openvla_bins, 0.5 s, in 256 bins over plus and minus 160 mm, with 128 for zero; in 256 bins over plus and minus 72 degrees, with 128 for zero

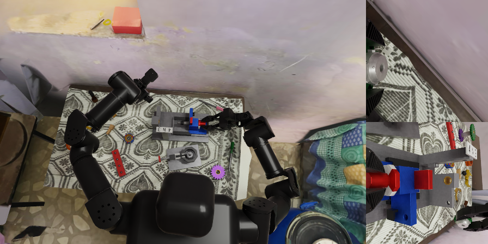R 109 11 1219, -87 12 48, 5 -95 32, 22. L -199 -148 1258, 10 1 99, 68 73 -8, 61. Camera 1243, 1 -32 -95

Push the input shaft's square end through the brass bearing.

128 128 128 128 128 128 0 185 180 83 95 129 169 54
